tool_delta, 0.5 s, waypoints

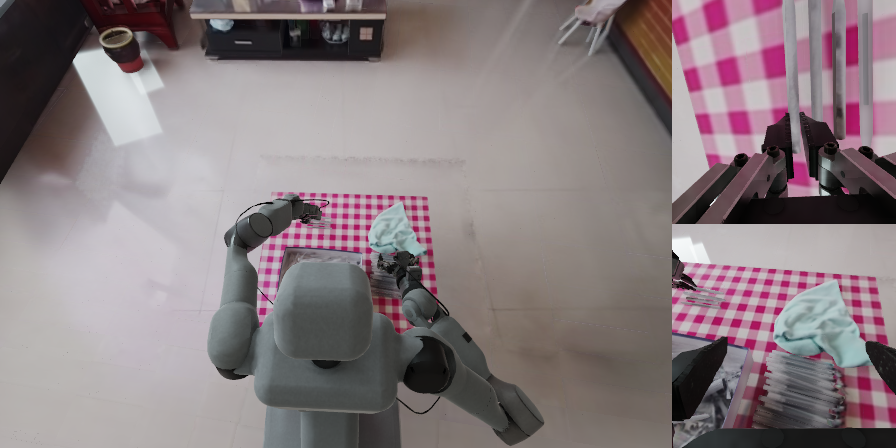R 200 1175 544, -9 58 81, 100 2 10, 100. L -128 1420 851, 16 90 41, -13 43 -89, 8. Camera 1446, -1 87 49, 100 1 0

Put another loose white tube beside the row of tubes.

L499501511500500500512
